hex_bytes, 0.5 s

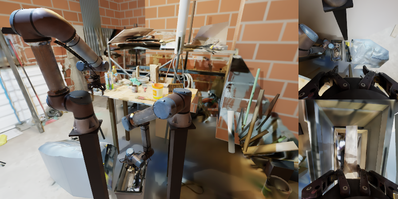R -174 1242 1045, 2 99 16, -100 0 9, 47. L -445 441 1147, 0 100 0, -100 0 10, 87. Camera 1443, 0 39 92, 100 1 0

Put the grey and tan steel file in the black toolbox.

8198078FA813877800EA280080080080080080002A
